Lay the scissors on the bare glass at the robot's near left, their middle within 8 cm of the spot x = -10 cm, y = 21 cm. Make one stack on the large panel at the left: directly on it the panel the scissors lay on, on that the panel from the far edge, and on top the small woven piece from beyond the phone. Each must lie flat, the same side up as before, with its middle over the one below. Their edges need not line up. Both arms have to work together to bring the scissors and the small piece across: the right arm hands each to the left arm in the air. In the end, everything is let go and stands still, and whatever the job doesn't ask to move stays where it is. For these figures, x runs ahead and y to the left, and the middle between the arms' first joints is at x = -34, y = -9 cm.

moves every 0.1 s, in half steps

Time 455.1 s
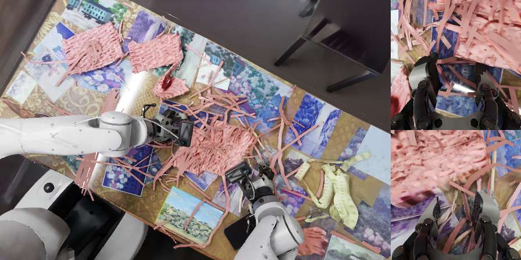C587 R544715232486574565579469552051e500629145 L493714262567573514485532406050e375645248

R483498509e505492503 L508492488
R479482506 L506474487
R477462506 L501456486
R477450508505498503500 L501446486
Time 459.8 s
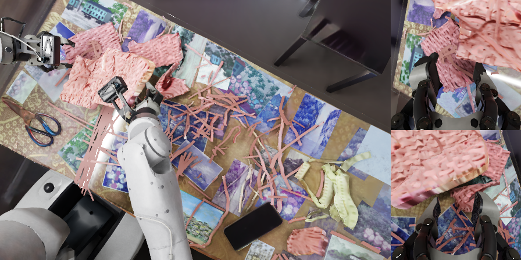C587 R463694285485574565578468554051e490637167 L411692312566573515487532406050e303630265

R421506559501494506500 L453510545
R440502541501494504500 L472504525
R442498541502494502500 L472504525
R438500550502494502500 L467506530499500496500
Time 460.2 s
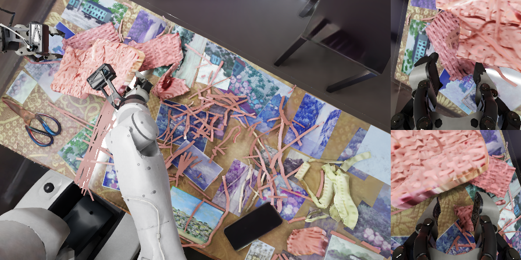C587 R457696292484575565578469555051e485639175 L405693319566573516487531406050e300629265

R421502559503492504500 L453510545
R440498541503494504500 L472504527
R442498541503494504500 L472504527497498496500
R438502552503494504500 L468502534
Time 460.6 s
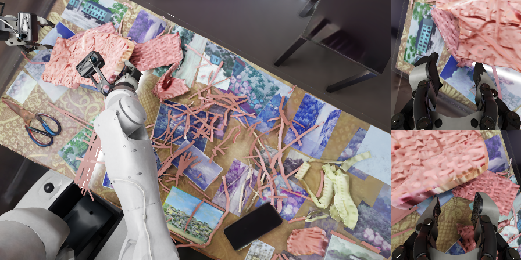C587 R447699302483574565577469556051e476638185 L395696328566573517489531406050e299627265

R423502559503494504500 L456506547500498498500
R442496539503494504500 L477502529
R449506535502494502500 L482510526
R452518539 L484518525
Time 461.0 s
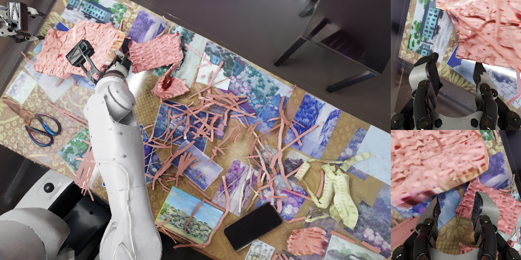C587 R440701310482574565576468557051e467637193 L387698335566573518490532406050e300627266

R453514531 L485518521
R463514521 L496520513
R473518519 L503524508
R473520517 L505526505
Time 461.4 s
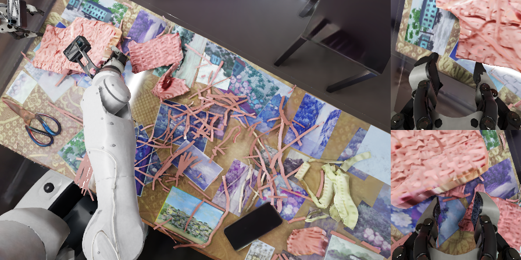C587 R437706314482574565576468557051e460636198 L384703339566573518490532406050e302628266

R474512513 L507516503
R475508510 L508512501e510496508
R477506510 L510510500e508494509
R475506509 L508510499
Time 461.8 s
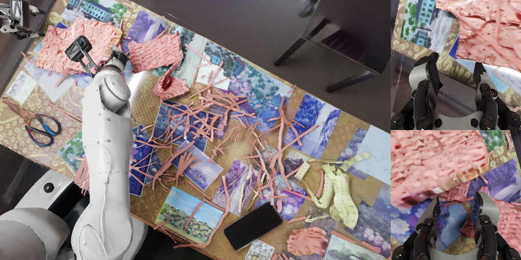C587 R436710316482574565576468557051e454635201 L383707341565573518490532406050e305628268

R475504510 L508508501
R477506508 L510508500
R477508508 L510510500
R478506504 L511508496
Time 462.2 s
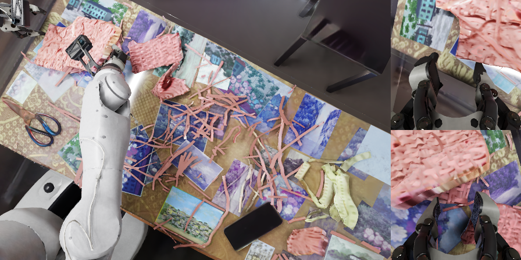C587 R435711318482573565576468557051e449633203 L382709342566573518491532406050e306629268

R478500502 L513504492
R479500498 L514500489
R479500498 L514500489
R479500498 L512500490
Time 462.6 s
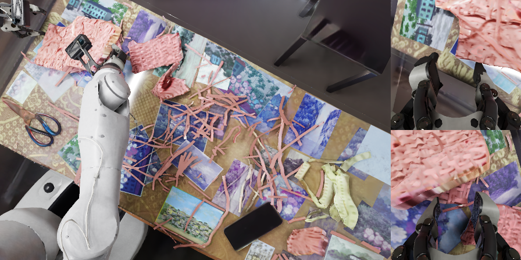C587 R435711318482573565576468557051e448633204 L382709343566573518491532406050e307629269

R479500498 L514500489
R479500498 L514500489
R479500498 L514500489
R479500498 L514500489
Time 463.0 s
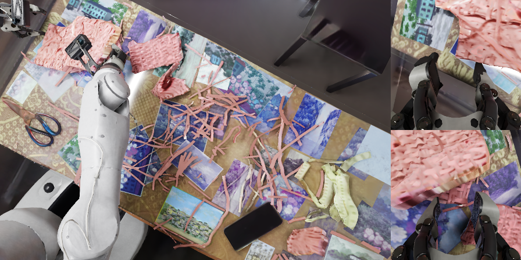C587 R435711318482574565576468557051e449633203 L382709343566573518491532406050e307629269

R485500497 L507500493
R493502493 L501500496
R502500489 L494498499
R510498486 L487496504
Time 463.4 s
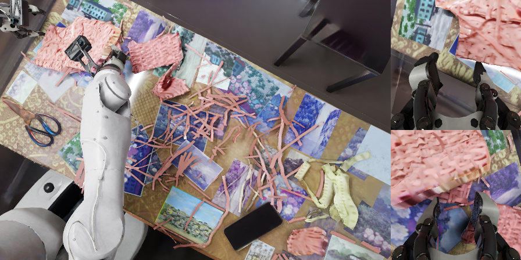C587 R435711317481573565575468558051e451634202 L382709342567573517490531406050e307629269

R516484487 L483482509
R519472491 L480470512
R520460486 L489458508
R521452480 L497454505
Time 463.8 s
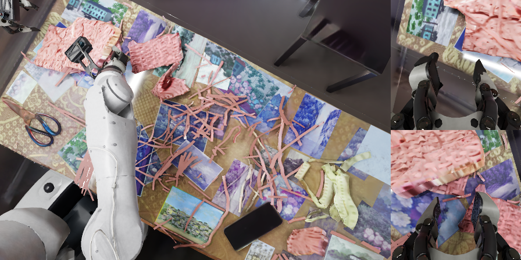C587 R438705314480574565575469559051e461636197 L379703344567573517490531405050e304626269

R525444471 L500458500500498500500e478470502
R529440466 L500464500e480470504
R528438464 L498468498
R535446459501508504500 L506468497
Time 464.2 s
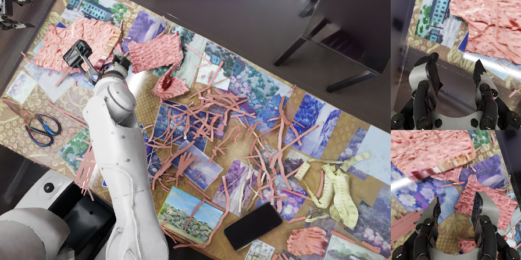C587 R442694307480573565576469558051e473636190 L379696343566573517491531405050e301621269

R538452453501512504500 L511470496500498500500
R541460446501514504500 L518468497
R524476465500508502500 L510480498
R530488462499512504500 L525488493500496498509
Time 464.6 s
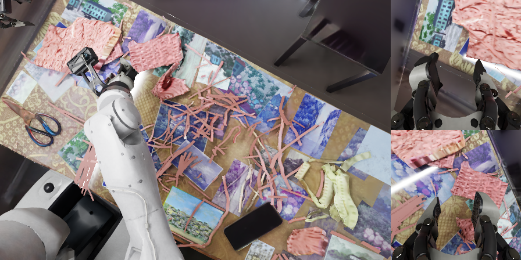C587 R448687299484573567581471551051e481638180 L382692343566573518493531405051e300620269

R536492449499520506500e521526445 L543494488498490498509
R546492439499524506500e523528435 L555494480495492497506
R544496437499524508500 L557500476495492497510
R546496437499524508500 L557502480497490496509e515510503
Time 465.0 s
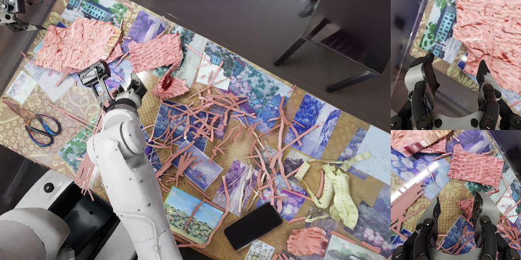C587 R455685290491572568588474539051e485641171 L391691340566572521499529404061e301622269

R544498439499524506500 L559504475495492497506e517512505
R544498441499524506500 L557504478495494497509
R544496439499524508500 L561500479497492496508
R544498439497524509500 L557502480495492497506
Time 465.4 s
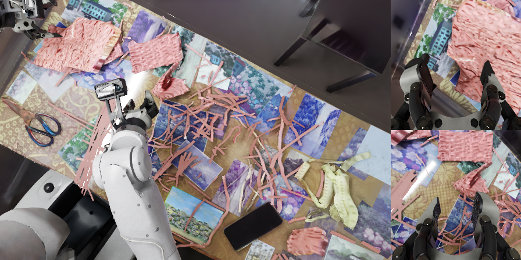C587 R465684277500572569596480521051e489643158 L403692336566571524507526404074e306625270

R544498439497524507500 L559502477495492497509
R544496437499526506500e504510440 L558502482497490496509
R542496440499524506500e502508441 L559500477495492497506
R542500440499524506500 L557502478495492497509
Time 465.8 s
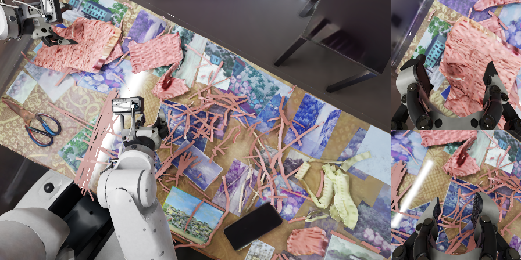C587 R474683266509573568599484504051e490644147 L414693333565571527515523404084e311630270

R546500439499524506500 L559500479495492497508
R546500439497524507500 L557502478495492497506
R548500441497524507505 L557502480497492496510e537530493
R551498442497524507505 L557504480495492497509e541532491
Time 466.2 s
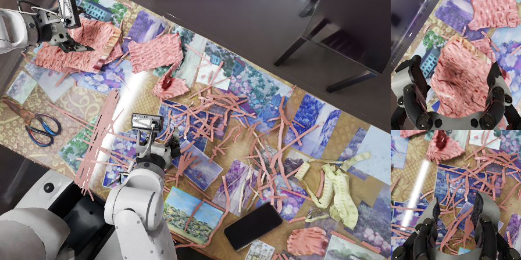C587 R483683255517574565599489486053e491642137 L426693329565570529521521404095e318635270

R552500440497524507500 L557504478495490497505
R553500442497524507507 L554506482496490499508
R555502441497524505506 L556504482495492497508
R555502443497524505500e496490454 L556504482497492496506
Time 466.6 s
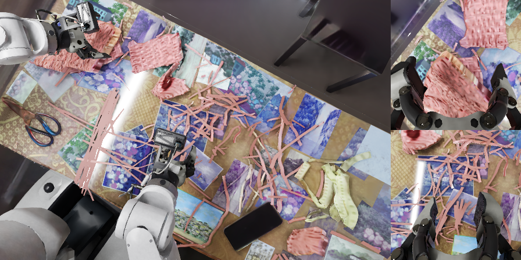C587 R493682244524576560595493470060e492639128 L437694325564570532528517406105e327639269

R534502463498514502500e495496470 L532504488
R534504463497514505509 L533510490498498500505
R543504456497520505509 L538516495498494500505
R560502447497524505506 L552518487498494498500
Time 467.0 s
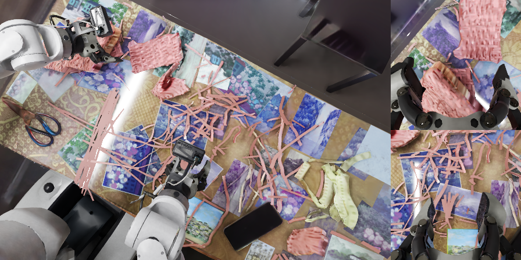C587 R500683237529577556591495460068e492638123 L443696324564570533531517406110e333641268

R534502465496514503500 L533512490
R538502465496514503509 L528514495
R547504455497518505509 L532522498498498500500
R561504446497524505506 L543528492
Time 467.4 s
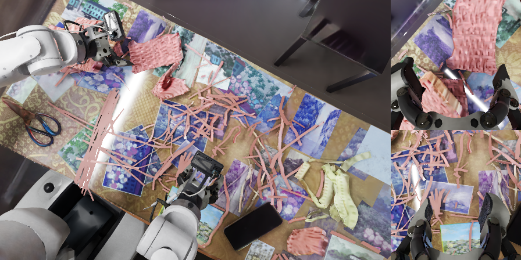C587 R510684228533580550585498447076e492634117 L451700322564570533532515407110e341642267

R540504464496516503500e494496481 L528516497
R538504465496514503509e493500481 L524518500
R545506457497518505509 L529526501
R558506447495524505507 L538534495
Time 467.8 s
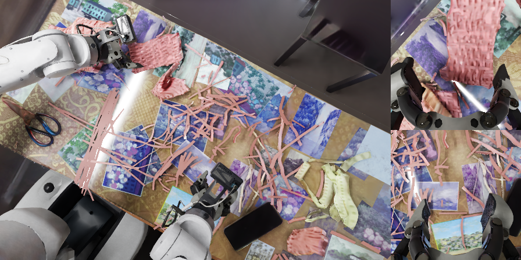C587 R517684221536581545579499439084e492633114 L457704322564570533533515407110e348643266

R538504465496516503500 L524522498
R538502465498514502509 L518516499
R547504455497518505509 L520518500
R561504444495524505506e493496483 L526524497
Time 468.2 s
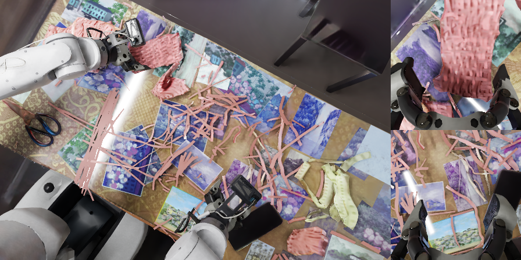C587 R526685214539583539571500429093e492630111 L461708321564570533533515407110e355642264

R538502465496514503500e492506491 L516514499
R537506467498514502509 L504504501
R543508458497520505509
R558506447495524507506
